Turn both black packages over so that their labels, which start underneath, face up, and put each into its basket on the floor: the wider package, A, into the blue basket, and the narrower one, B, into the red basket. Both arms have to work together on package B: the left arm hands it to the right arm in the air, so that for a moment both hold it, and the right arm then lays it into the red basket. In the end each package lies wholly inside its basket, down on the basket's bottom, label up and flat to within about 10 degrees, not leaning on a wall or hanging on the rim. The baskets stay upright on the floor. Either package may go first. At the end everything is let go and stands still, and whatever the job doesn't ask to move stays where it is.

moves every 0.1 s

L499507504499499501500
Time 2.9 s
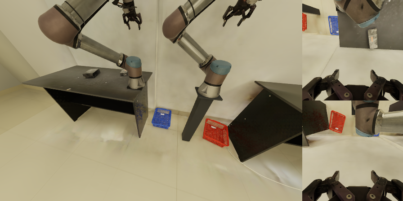C538 R645493457512588546403502523088 L464496496508588547402498521088

L497514507497498503500
L491534516494495505500
L485552523491492507500
L472571526489490506500
L461584526489488505500
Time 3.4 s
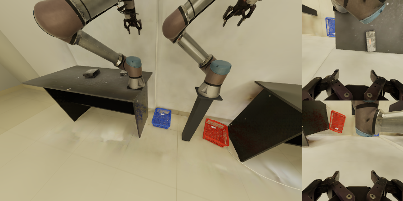C538 R645493457512588546403502523088 L461507501501591541401494515088

L449592519491488502500
L440595513493488500500
L434596505495489498500
L430595499497489496500
L429594494498490496500
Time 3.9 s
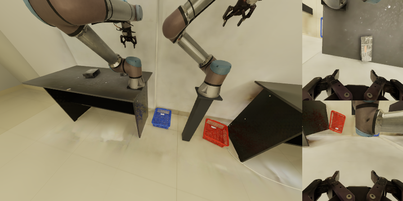C538 R645493457512588546403502523088 L443535505496594534400495504088

L428592490498490495500
L434584487499491496500
L440575485499492496500
L453559486499494497500
L464544487500496498500
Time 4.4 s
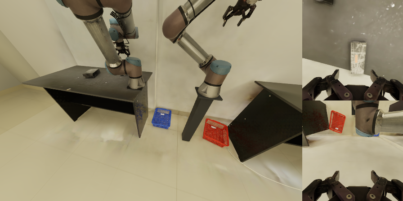C538 R645493457512588546403502523088 L425559502497595532400499495088

L477528491
L486517494
L493509497
L497504499
L499502500
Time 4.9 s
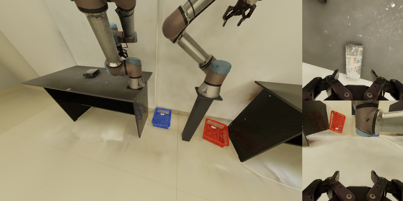C538 R645493457512588546403502523088 L420564500497594533400500493088

hold
hold
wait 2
L500506500498500500500
L500512500496500499500
L501529500492500499500
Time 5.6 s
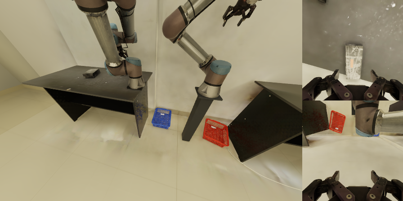C538 R645493457512588546403502523088 L420566500498595531400500493088

L501545500488500499500
L501555499486500499500
L501561499485499499500
L501556499488499499500
L501550499491499499500
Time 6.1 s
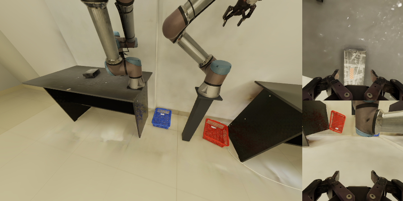C538 R645493457512588546403502523088 L420581500499598519400500493088

L501545499495500500500
L500541500
L500537500
L500534500
L500525500
